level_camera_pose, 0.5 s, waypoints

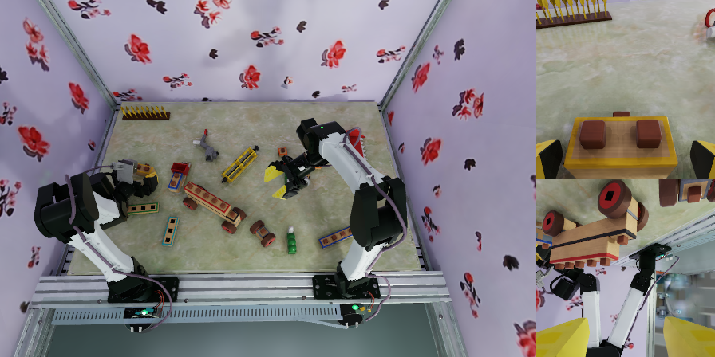R 28 725 373, -76 57 -31, 43 7 -90, 48. L -431 883 507, 24 37 90, 97 0 -26, 83. Camera 912, 2 88 48, 100 -2 0
R507681343424557469543507410048 L392721377524537590597500474083

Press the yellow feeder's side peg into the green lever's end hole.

R507681343424557469543508410048 L391723378522538590597500476084
